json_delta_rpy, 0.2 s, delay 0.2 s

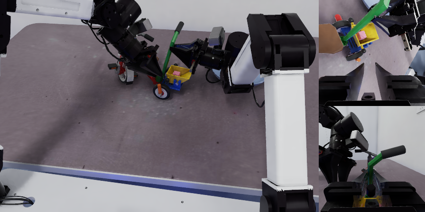R 449 -42 153, 16 98 11, 99 -16 -1, 10. L 371 -4 112, 8 -63 -77, -50 -70 52, 24. Camera -250 -122 550, 74 13 -66, 17 -99 -1

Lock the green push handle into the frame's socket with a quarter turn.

{"right": {"position": {"x": 0.2, "y": 0.0, "z": -0.4}, "rotation": {"roll": -0.1, "pitch": 0.1, "yaw": -0.2}, "grip": 0.00}}
